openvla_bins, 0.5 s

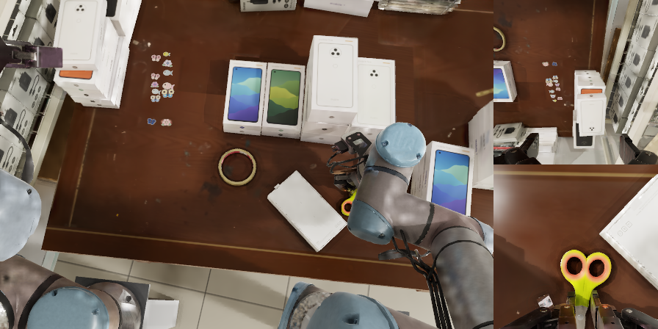R 251 58 1021, 0 29 96, -100 -9 3, 20. L -325 -163 659, 3 -22 98, -99 -10 1, 88. Camera 1015, 0 -30 -96

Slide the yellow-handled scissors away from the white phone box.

131 131 129 128 128 128 0 128 128 128 128 128 128 255
